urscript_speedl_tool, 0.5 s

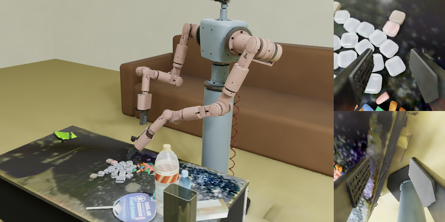R -151 791 1950, -7 97 -23, 28 24 93, 50. L -209 868 1672, -65 75 7, 11 1 99, 44. Camera 943, 0 34 94, 100 0 0

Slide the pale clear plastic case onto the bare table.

speedl(in_tool([0.001, 0.004, 0.001, 0.00, -0.01, 0.00]), a=5) # right
rq_move(99) # right
speedl(in_tool([-0.004, 0.004, 0.010, 0.00, 0.00, 0.00]), a=5) # left
rq_move(119) # left
